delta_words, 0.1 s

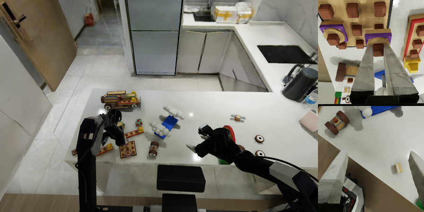R 180 726 385, -43 64 64, 83 0 56, 78. L -198 885 470, 27 96 8, -26 -1 96, 12. Camera 957, 0 77 64, 100 -1 0

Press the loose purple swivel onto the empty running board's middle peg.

R right 0 tipaway 0 open 1 L right 1 down 6 away 1 cw 1 close 12
